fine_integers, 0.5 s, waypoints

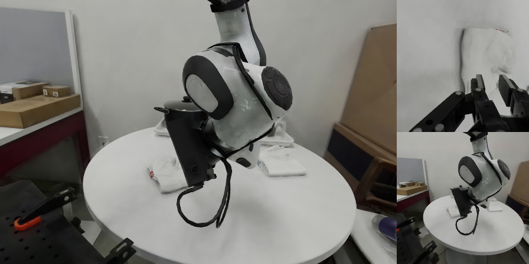R 466 -23 99, 21 66 -72, 23 69 69, 22. Camera 58 -349 387, 76 56 -34, 61 -79 6
46638,-2319,9891,4529,27836,11139,2164

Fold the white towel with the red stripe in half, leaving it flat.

49381,-1090,4030,4784,26819,12489,2160
